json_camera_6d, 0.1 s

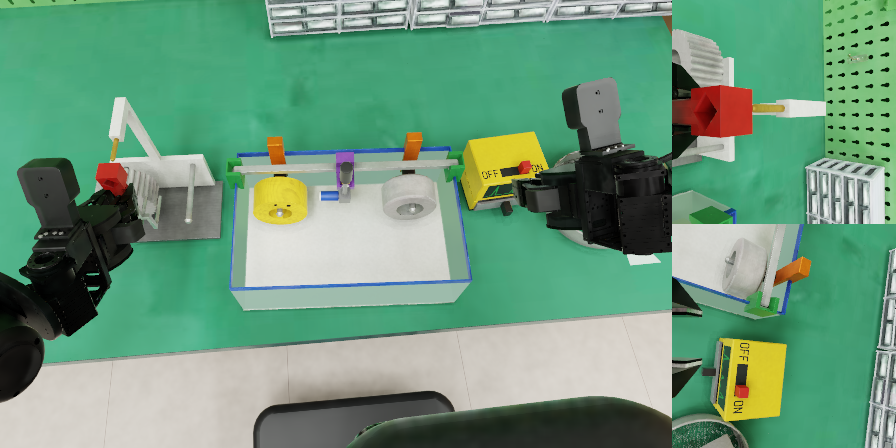R 283 -56 704, -14 -17 98, 97 -23 10, 32. L -320 -44 728, -3 -57 82, 100 -4 1, 18. Camera 862, 0 -42 -91
{"right": {"position": [0.283, -0.056, 0.704], "rotation": [-0.212, -0.958, -0.195, 0.967, -0.235, 0.102], "gripper": 0.032}, "left": {"position": [-0.320, -0.044, 0.728], "rotation": [-0.029, -0.824, -0.566, 0.999, -0.041, 0.009], "gripper": 0.018}}

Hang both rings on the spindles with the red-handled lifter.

{"right": {"position": [0.283, -0.056, 0.705], "rotation": [-0.211, -0.958, -0.195, 0.967, -0.234, 0.103], "gripper": 0.032}, "left": {"position": [-0.323, -0.043, 0.729], "rotation": [-0.028, -0.825, -0.564, 0.999, -0.043, 0.013], "gripper": 0.000}}
